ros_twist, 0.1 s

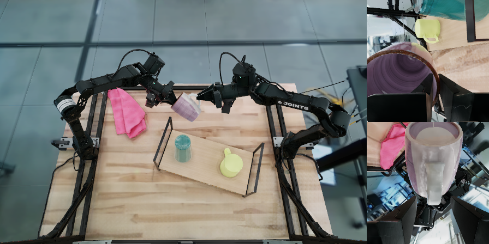R 154 -51 286, -4 96 -26, -73 15 67, 41. L 152 42 220, -50 -78 -39, 19 34 -92, 6. Camera -303 13 1038, 42 0 -91, 0 -100 0

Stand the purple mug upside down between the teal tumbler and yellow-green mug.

right_twist: {linear: {x: -0.004, y: 0.034, z: -0.011}, angular: {x: 0.00, y: 0.00, z: 0.00}}
right_gripper: {position: 0.042}
left_twist: {linear: {x: 0.000, y: 0.000, z: 0.000}, angular: {x: 0.00, y: 0.00, z: 0.00}}
left_gripper: {position: 0.000}
